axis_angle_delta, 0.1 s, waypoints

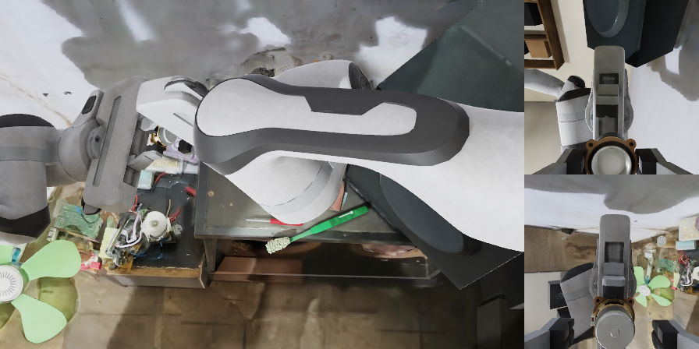R 506 128 251, 0 82 -57, -1 -57 -82, 56. L 510 147 237, 0 -82 57, 100 -2 -2, 34. Camera 189 -31 959, 36 4 -93, 11 -99 0

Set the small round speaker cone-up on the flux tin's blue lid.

right position: -0.7 -4.7 2.9; rotation: 0.24 -0.62 -0.74 0.5; gripper: 5.7
left position: 1.4 1.1 -1.9; rotation: 0.95 0.28 0.16 7.3; gripper: 2.7
